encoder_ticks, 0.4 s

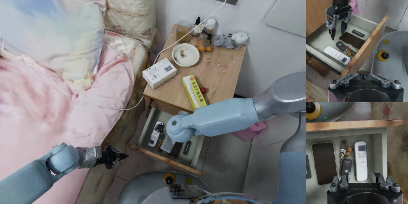R joints -148 -75 83 108 0 -29 -37, 349 42 -150, 18 18 -97, 39 89 24, 53. L joints 148 -9 -78 -127 -29 10 32, 221 196 -83, 14 -60 -79, -97 -22 0, 0. Camera 122 79 807, 38 1 -93, 3 -100 0
362,1199,2992,3281,2053,1715,1625,53,3736,1943,1164,598,1713,2158,2414,0

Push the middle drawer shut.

420,1256,3036,3342,2101,1713,1576,53,3757,2009,1211,608,1700,2147,2322,0
